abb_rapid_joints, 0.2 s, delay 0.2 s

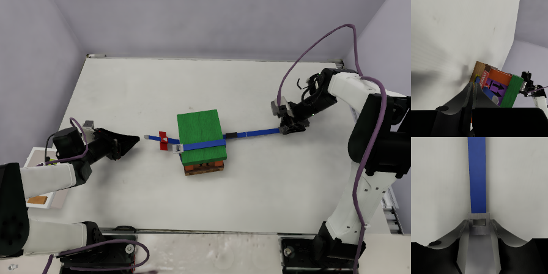R joints -4 127 94 -66 -33 -106, 395 -269 25, -9 56 -82, 99 16 0, 28. L joints 13 88 21 28 40 -65, 325 251 64, 74 -48 -47, 41 -22 88, 0. Camera 9 3 706, 45 1 -89, 2 -100 -1
T_ROB_R: MoveAbsJ [-4.3,127.1,94.4,-65.9,-32.9,-106.1], vmax, fine, tool0;
T_ROB_R: g_MoveTo 28.0;
T_ROB_L: MoveAbsJ [13.0,88.3,21.5,27.9,40.0,-64.7], vmax, fine, tool0;
T_ROB_L: g_MoveTo 0.0;

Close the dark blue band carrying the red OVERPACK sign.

T_ROB_R: g_MoveTo 22.5;
T_ROB_L: MoveAbsJ [13.3,88.1,20.3,34.0,44.4,-62.3], vmax, fine, tool0;
